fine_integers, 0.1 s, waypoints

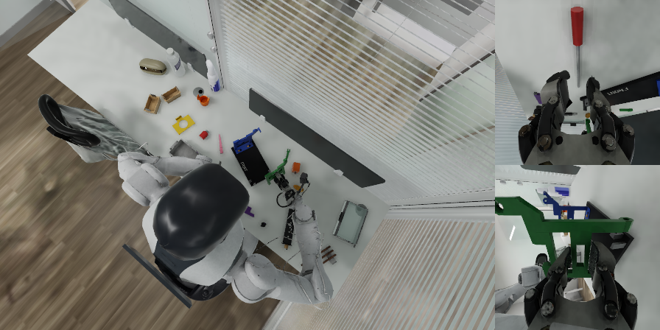R 406 -92 127, 38 87 -30, -1 -32 -95, 28. L 204 141 55, 11 -22 -97, 90 44 0, 24. Camera 139 -96 1312, 17 13 -98, 63 -77 1
40638,-9200,12745,-18742,2793,-3658,2808,20410,14075,5464,15484,24810,-1956,2413

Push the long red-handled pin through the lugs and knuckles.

36415,-3094,11145,-15625,3982,-4126,0,20323,14018,5464,15531,24824,-1886,2356
